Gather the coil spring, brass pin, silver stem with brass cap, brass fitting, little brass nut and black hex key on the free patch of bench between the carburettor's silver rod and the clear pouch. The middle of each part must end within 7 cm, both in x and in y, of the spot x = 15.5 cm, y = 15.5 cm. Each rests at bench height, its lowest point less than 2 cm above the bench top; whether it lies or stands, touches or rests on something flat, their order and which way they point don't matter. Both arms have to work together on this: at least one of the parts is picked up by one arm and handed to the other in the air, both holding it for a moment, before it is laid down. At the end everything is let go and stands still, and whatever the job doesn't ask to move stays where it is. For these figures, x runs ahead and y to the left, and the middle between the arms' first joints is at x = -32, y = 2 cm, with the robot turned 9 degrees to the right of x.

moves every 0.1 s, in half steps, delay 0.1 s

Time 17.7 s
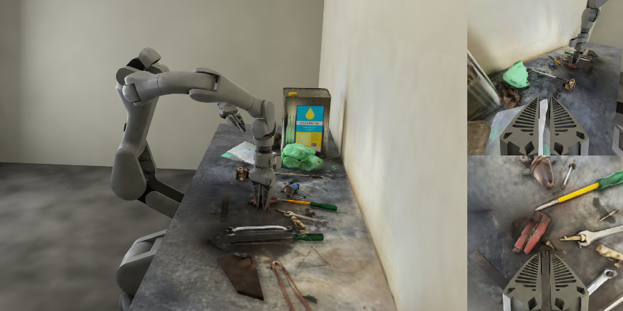C520 R529698642499600500574501433021e474575604 L511659784550558436421500439026e384599827

R502508496
R500510496
R498510498
R498508498e502494504
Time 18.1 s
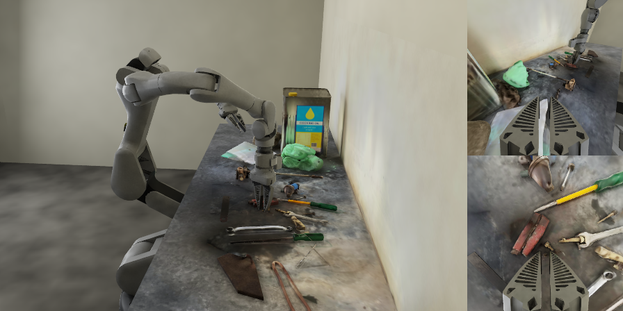C520 R530699642500600500574500433021e474575605 L511659784550558436421500439026e384599827

R500506496e502492504
R504500498
hold
hold
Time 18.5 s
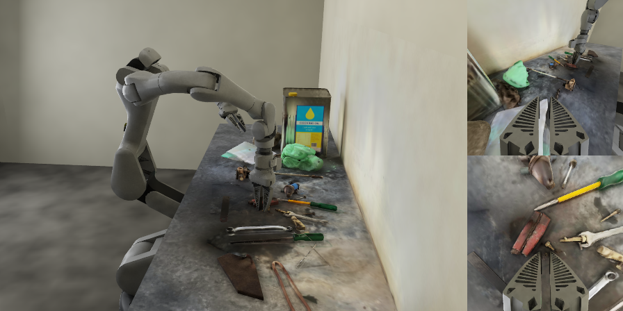C520 R529700642499600500574501433021e474575605 L511659784550558436421500439026e384599827

R502500498500500498479
R502500498500500498479
R500500498498500500494
R500500500498500500494
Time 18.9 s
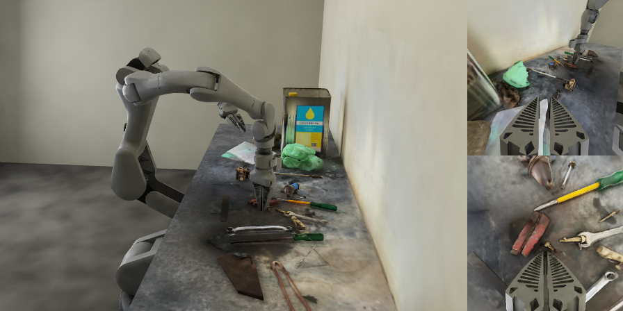C520 R530700642500600500574500433006e474574605 L511659784550558436421500439026e384599827

R500502498500500500494
R498488498
R500476498
R500458498
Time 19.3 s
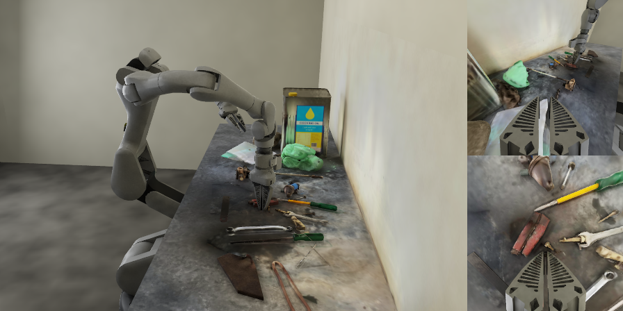C520 R530699642500600500574500433006e474574605 L511659784550558436421500439026e384599827

R500446500
R502464502
R503484506
R499496506
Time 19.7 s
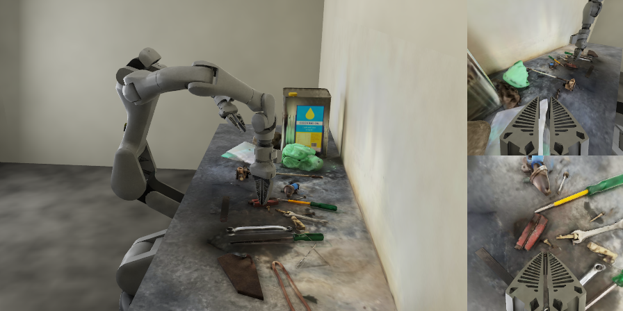C520 R530692641500600500574500433006e473570604 L511659784550558436421500439026e384599827

R499496506
R499496506
R501496506
R500498504
hold
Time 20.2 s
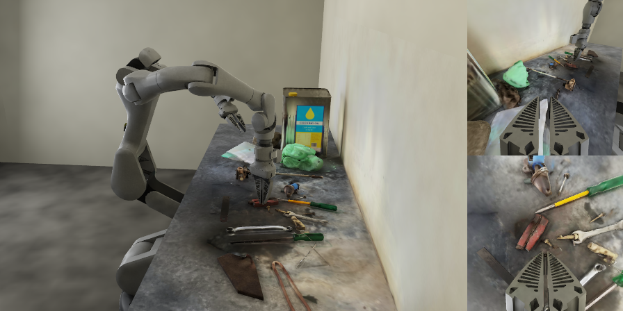C520 R530691641500600500574500433006e473569604 L511659784550558436421500439026e384599827

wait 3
R501482510500498500494
R502466520502496498494
R502452553504492496494
R500444578506490497494
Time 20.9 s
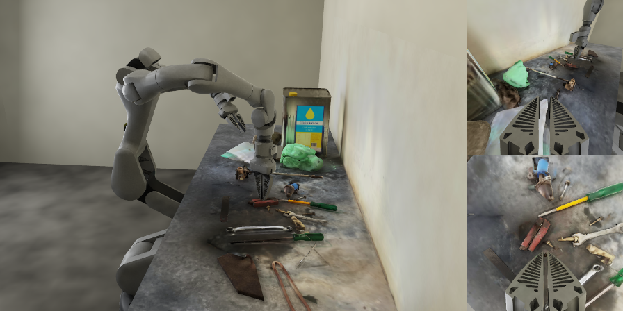C520 R530687645501600501575500434006e474567605 L511659784550558436421500439026e384599827

R503460601507488495494
R504478613507488495494
R501494623507486495494
R501502627507488495494
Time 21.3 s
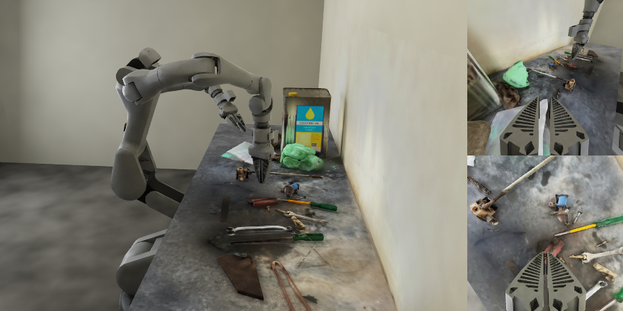C520 R530679667504600507580501441006e477564612 L511659784550558436421500439026e384599827

R500506629507488495494
R502506629507488495494
R500506631506488497494
R500506629508488497494
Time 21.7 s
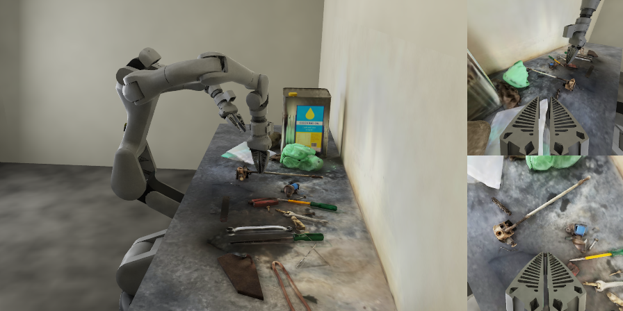C520 R530678693506599512585501447006e482565626 L511659784550558436421500439026e384599827

R500510631509488495494
R500512631509488495494
R497524620506488497494
R499536608506488497494
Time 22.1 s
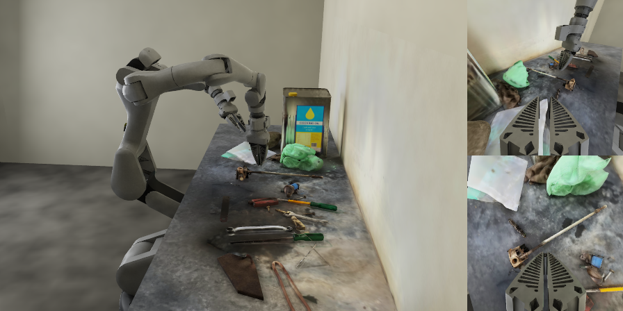C520 R531679718508598518589501454006e486570641 L511659784550558436421500439026e384599827

R497558582506488497494
R496574558506490497494e501570526
R497570532504494498494e501564512
R494556521504496500494
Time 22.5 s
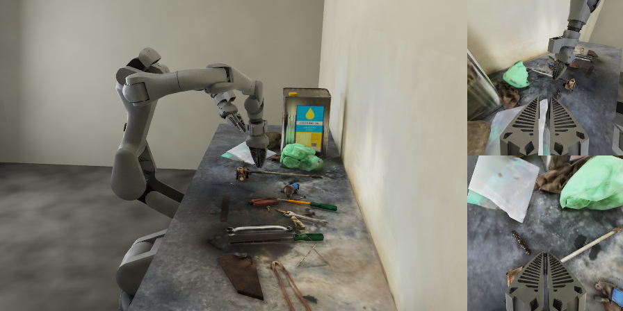C520 R531690733510597522592499461006e486579651 L511659784550558436421500439026e384599827

R499540512
R498536502
R500522498
R502512498
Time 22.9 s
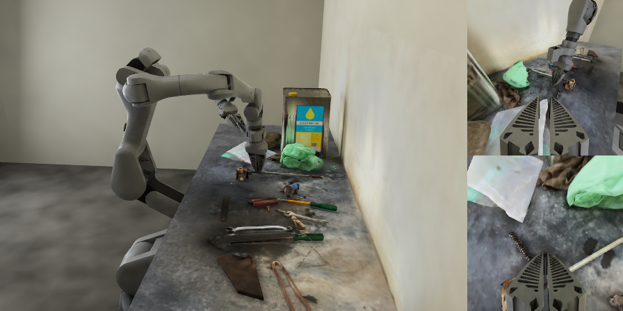C520 R530697735509597524593500463006e486585652 L511659784550558436421500439026e384599827

R504506498
R504506496
R504506496
R504506496
R502504498
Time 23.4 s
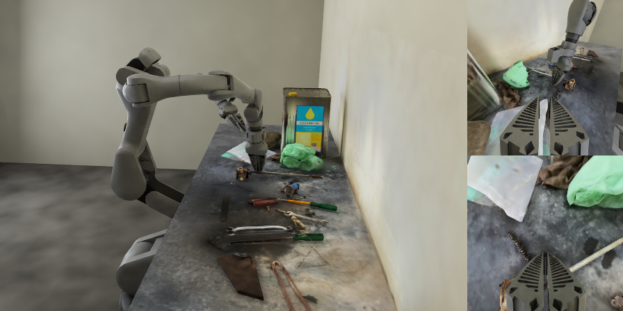C520 R531697735510597524593500463006e486585652 L511659784550558436421500439026e384599827

hold
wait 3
R500500500500500500514
R500498500500500500511
R500480500500500500509
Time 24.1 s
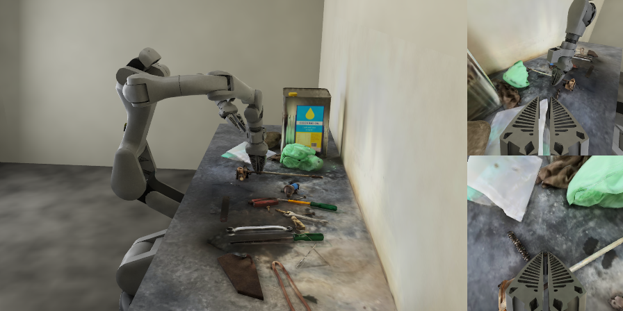C520 R531698735510597524593500463011e486585652 L511659784550558436421500439026e384599827

R500460500
R500432484498496500509
R499414468496492502509
R508422428492488501506
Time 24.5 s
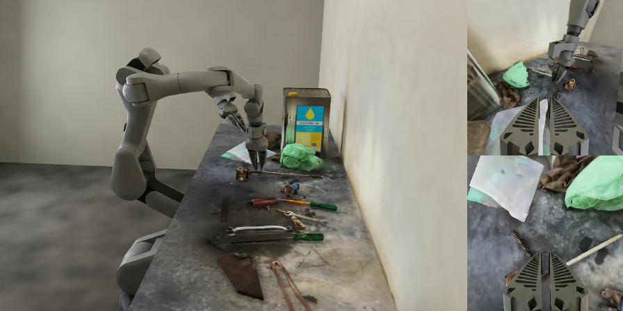C520 R530690733508597523594500465020e486580649 L511659784550558436421500439026e384599827

R513438397490484499500e497448435
R513464375490486499500e492464419
R509480374492488501500
R509490372492488501500
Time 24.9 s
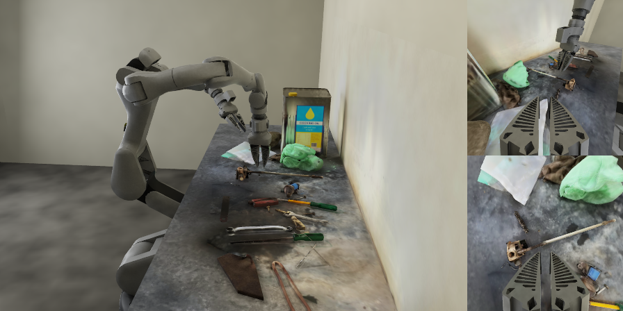C520 R532680712506598517597499475023e485570637 L511659784550558436421500439026e384599827

R511490376492486501500
R511490378492486501500e476486425
R511488380494486501500e474492425
R507496378494488501500
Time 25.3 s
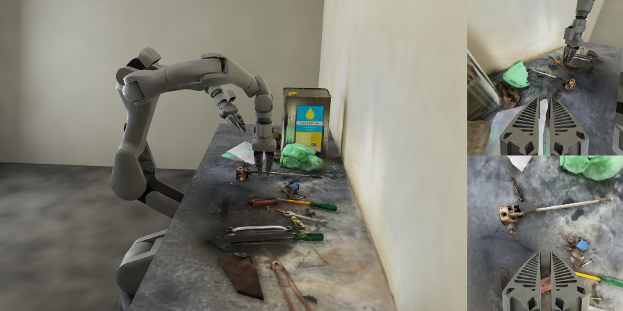C520 R534680685503599510599499486023e481565622 L511659784550558436421500439026e384599827

R509494378494488501500
R510502388494486501500
R511514395492486499500
R507534416494486499500e482524462
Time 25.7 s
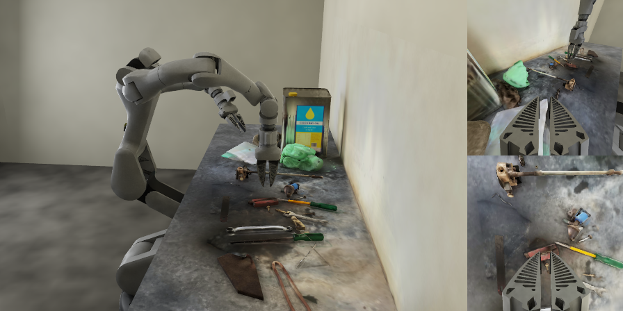C520 R535682659501600504600499496023e476564610 L511659784550558436421500439026e384599827

R505546436496488502500e489538471
R496550461498492504500
R499544476498494502500
R499524490
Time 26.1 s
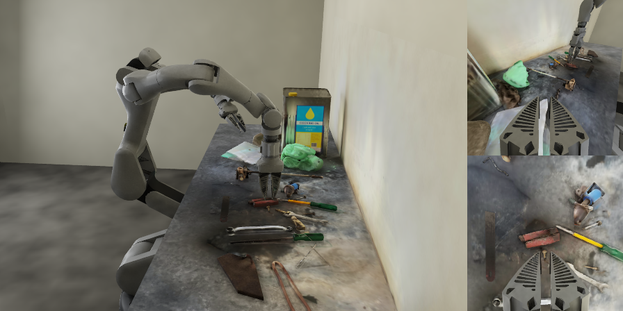C520 R536690647500600500600500505023e474569605 L511659784550558436421500439026e384599827

R500508498
hold
hold
R502516500
R500532500
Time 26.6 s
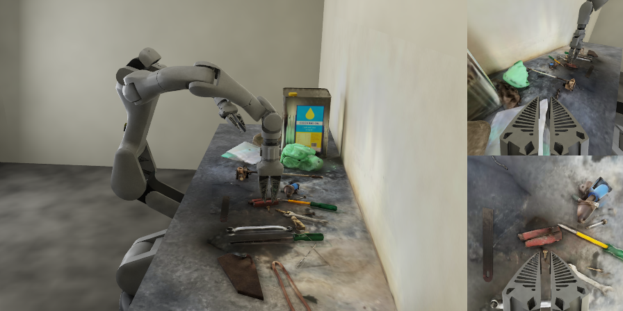C520 R536693646500600500600500505023e474570605 L511659784550558436421500439026e384599827

R498534500
R498530500
R500518502
R498508502
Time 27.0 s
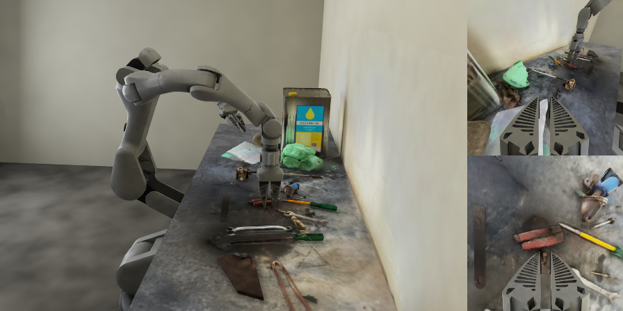C520 R536699646500600500600500505023e474574605 L511659784550558436421500439026e384599827

R500502500500500500476
R500502500500500500476
R500502500500500500490
R500500500500500500490
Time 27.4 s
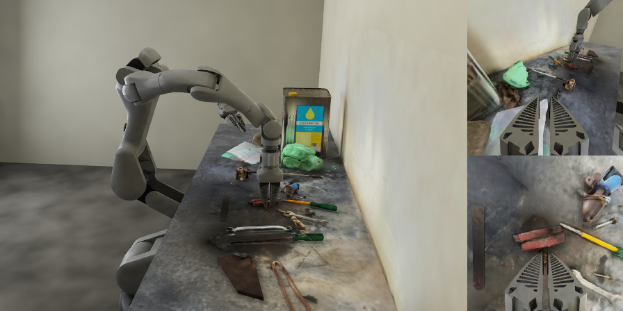C520 R536699646500600500600500505010e474574605 L511659784550558436421500439026e384599827

R500500500500500500490
R500488500
R500476500
R500456500
R500444500
R502462498
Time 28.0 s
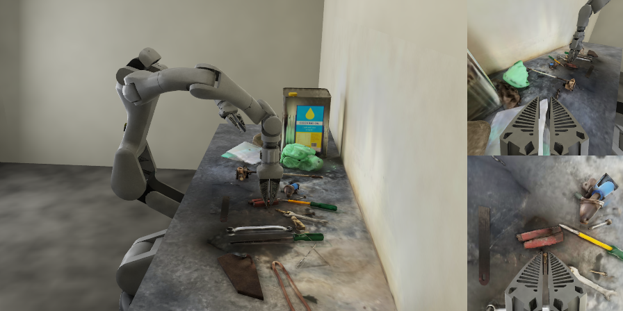C520 R536694646500600500600500506010e474571605 L511659784550558436421500439026e384599827

R502484500
R498494502
R498496502
R498496502
hold
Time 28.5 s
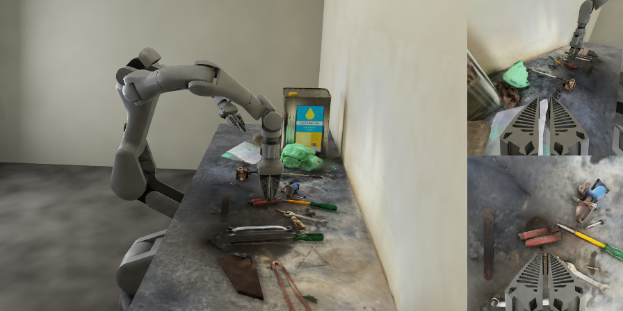C520 R536691646500600500600500506010e473569605 L511659784550558436421500439026e384599827

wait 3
R501480512502504498490
R501462526504508498490
R510450559506514497490
R511446590508518497490
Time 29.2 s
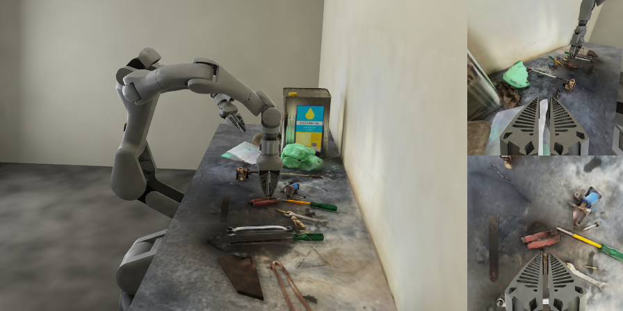C520 R536686651500600502600500501010e474567606 L511659784550558436421500439026e384599827

R508464611510518497490
R509484624511520495490e533534550
R507502627508520497490e538552558
R497516624508520501490
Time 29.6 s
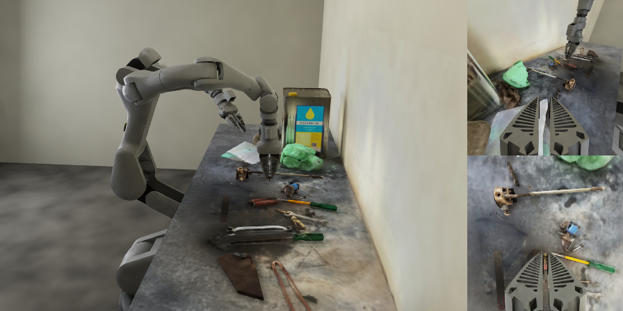C520 R539677676505599511599497487010e479569614 L511659784550558436421500439026e384599827

R498516629510518501490
R502514631510518499490
R502514631508520499490
R500514631508520499490
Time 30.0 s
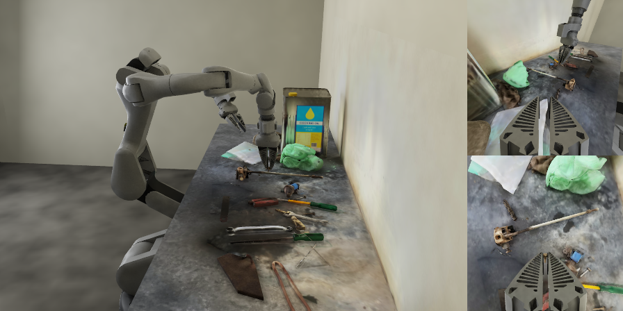C520 R540677703508598518596497472010e485578630 L511659784550558436421500439026e384599827

R499526627510518499490
R497538620510518499490
R497560590510518501490
R493578566508516501490
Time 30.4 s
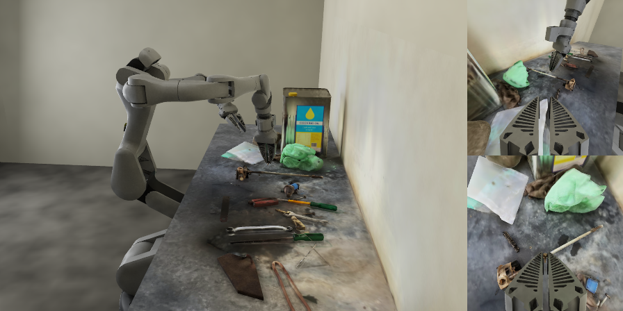C520 R542682728513596524591498458010e486589647 L511659784550558436421500439026e384599827

R495574544506512501490e492542521
R495562532506508501490e493526509
R509540513504504496490
R502534504
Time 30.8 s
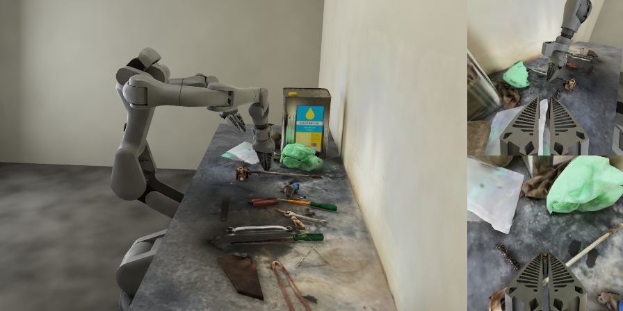C520 R541694736515595527588500452010e485597653 L511659784550558436421500439026e384599827

R500522500
R504510498
R506506499
R504506498
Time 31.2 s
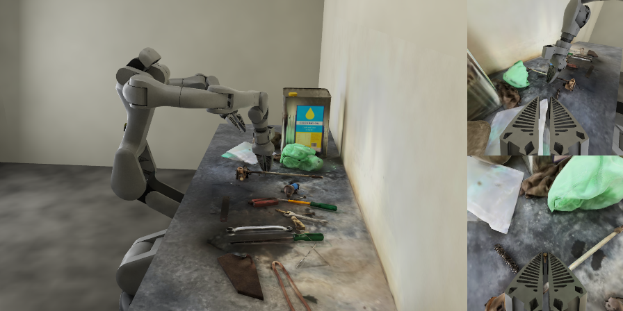C520 R540697736515595527587501451010e484599652 L511659784550558436421500439026e384599827

R504506498
R504504498
R504502498
hold
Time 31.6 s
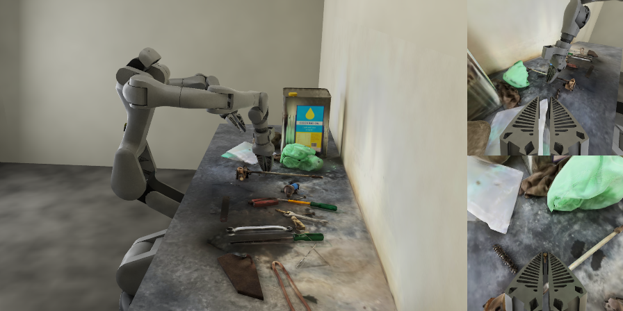C520 R541697736515595527587500451010e484599652 L511659784550558436421500439026e384599827

hold
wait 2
R500500500500500500515
R500498500500500500515
R500478498500500500513
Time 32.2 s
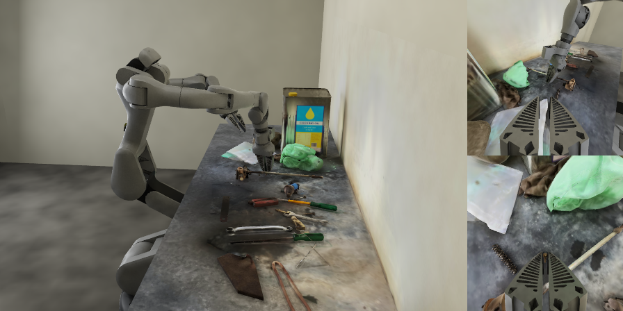C520 R541697736515595527587500451016e484599652 L511659784550558436421500439026e384599827

R500458498
R508428481500512500500
R516410461500524500500e511454469
R531430419498534500500e509462439
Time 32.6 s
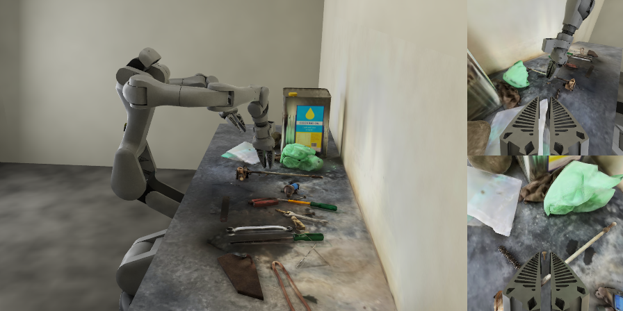C520 R541688734516595527584501446023e485596649 L511659784550558436421500439026e384599827

R550446387498538496500
R555470375500538496500
R555484375502538498500
R551492375502538498500
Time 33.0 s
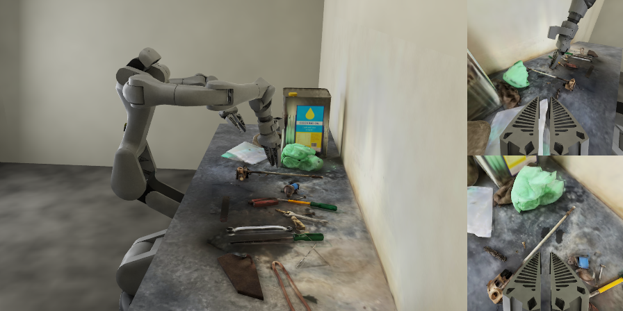C520 R550680712524595520567499426023e485592635 L511659784550558436421500439026e384599827

R549494375502538498500
R547498374502538500500
R547498374500538500500
R548500372500538500500
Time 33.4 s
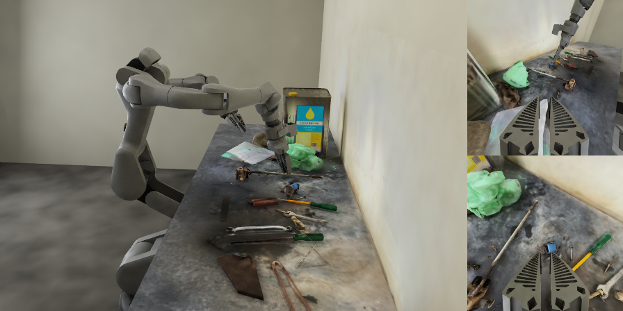C520 R560679687529595514545499411023e482592621 L511659784550558436421500439026e384599827

R550498373502538498500
R548498372502540498500
R546500372500540500500
R545512376500538500500
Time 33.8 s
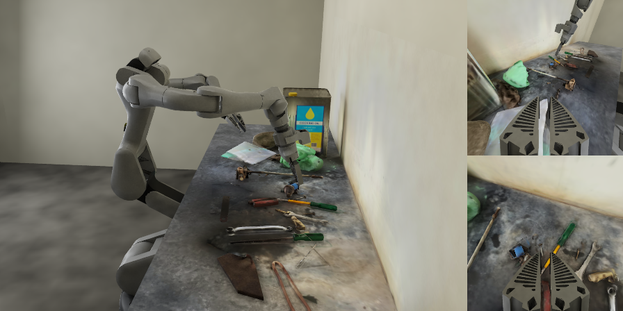C520 R570679661533594506519499402023e479592613 L511659784550558436421500439026e384599827

R545520382502538500500
R534538403502536500500
R526552424500532498500
R515552455500524500500
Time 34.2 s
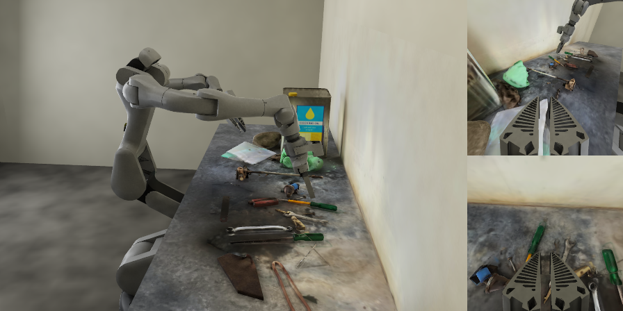C520 R579684638534594497493499400023e478595613 L511659784550558436421500439026e384599827

R507546473502518500500
R503526490502508500500
R498510500
hold
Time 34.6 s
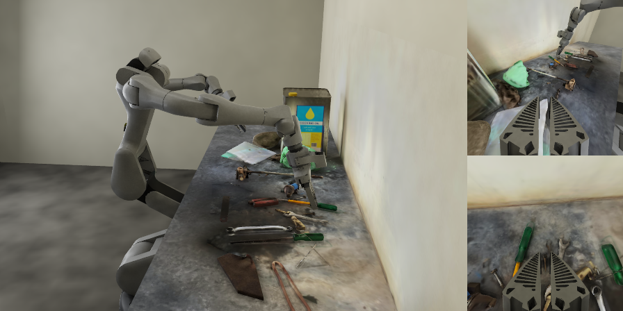C520 R581691633534594494482500402023e477599614 L511659784550558436421500439026e384599827

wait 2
R500516502
R502532502
R500536500
R500530502
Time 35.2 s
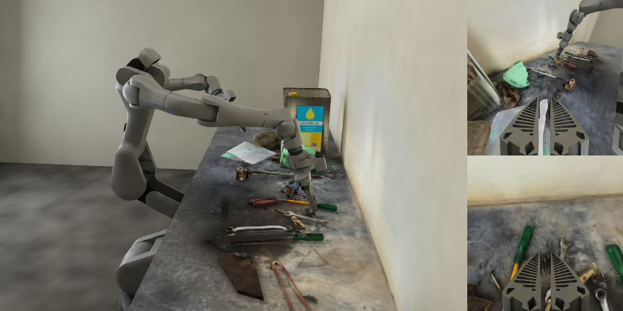C520 R581695633534594494483500401023e478601616 L511659784550558436421500439026e384599827

R500518500
R500508500
R502502500500500500477
R502500500500500500477
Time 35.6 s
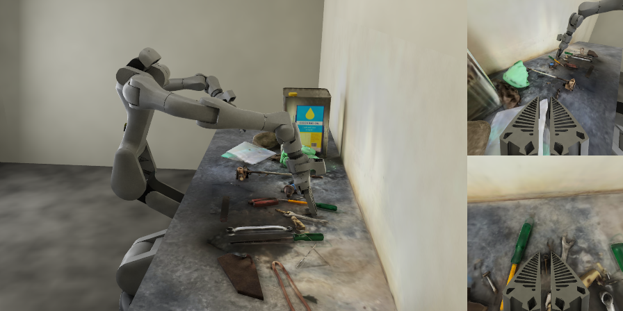C520 R581698633533594494483500402017e478602616 L511659784550558436421500439026e384599827

R500500500500500500490
R500500498500500500490
R500500500500500500490
R500488500
R500476500
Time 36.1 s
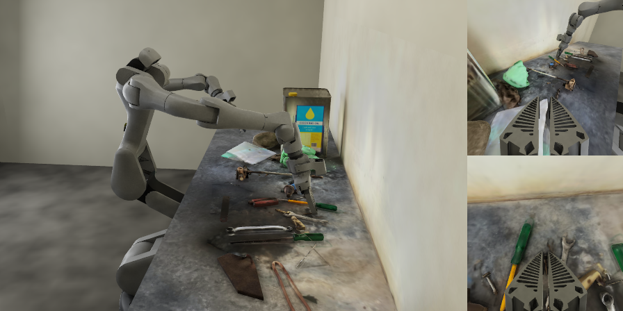C520 R581698633533594494483500402011e478602616 L511659784550558436421500439026e384599827

R500456502
R504440504
R506458503
R506480503
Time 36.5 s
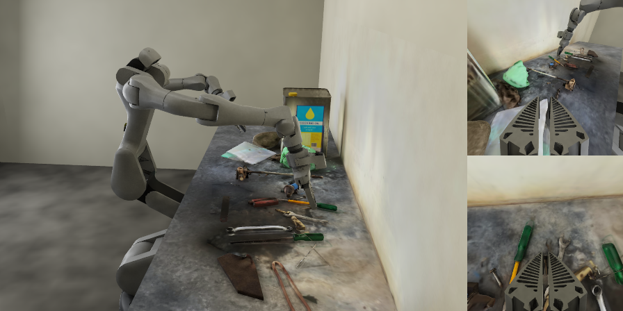C520 R580692633533594493482499402011e478599615 L511659784550558436421500439026e384599827

R502492504
R502492504
R503492506
R503492506
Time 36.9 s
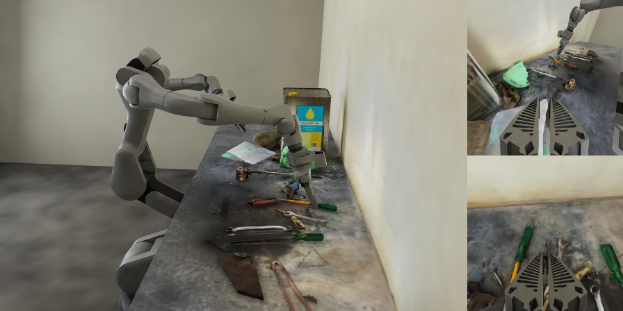C520 R580691632533594494483499402011e478599615 L511659784550558436421500439026e384599827

R502496504
hold
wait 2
R497482512500494500490
R494466521500490500490
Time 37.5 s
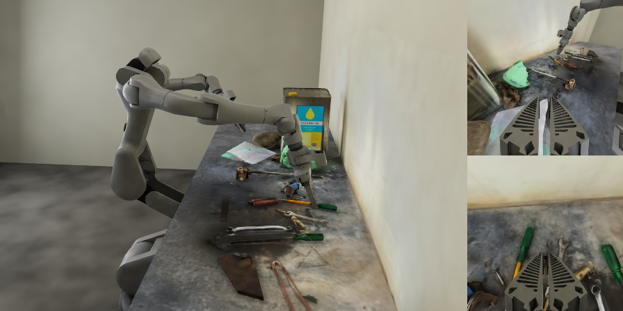C520 R581690634533594494483500401011e478598614 L511659784550558436421500439026e384599827

R484454553500480500490
R474450578500472500490
R465462603500468500490
R462478613500468500490
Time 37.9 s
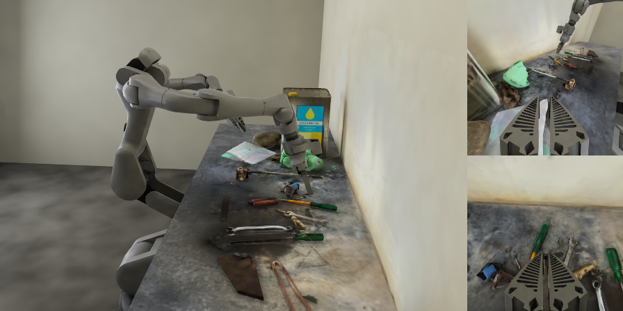C520 R576681646534594500499500400011e478594613 L511659784550558436421500439026e384599827

R459492620500468500490
R459498624500468500490
R458500626500468500490
R459500624500468498490e517488534
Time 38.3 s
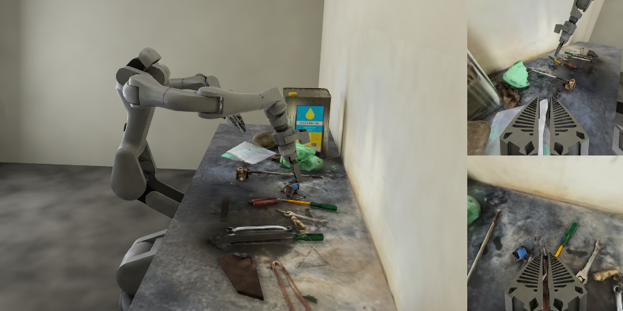C520 R568679670533594507521500402011e480593616 L511659784550558436421500439026e384599827

R458500626500466498490e518486540
R463498623498468498490
R457502622498468500490
R455506622498466500490
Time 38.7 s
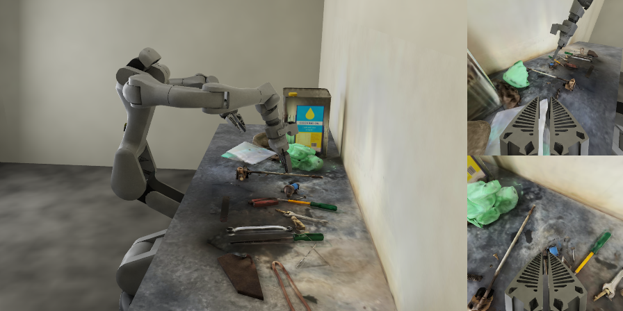C520 R560678696531594515543500410011e483591625 L511659784550558436421500439026e384599827

R457504622498468500490
R457502624500468500490
R457504624500466500490
R455504624500466500490
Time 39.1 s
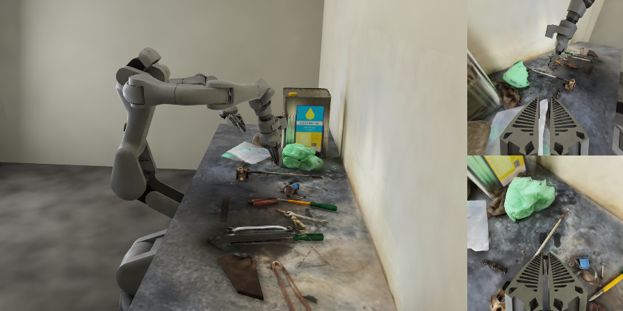C520 R551679721527594521562500422011e486591639 L511659784550558436421500439026e384599827

R458518616500468500490
R463530605500470500490
R470556575498472502490
R474576552498476502490
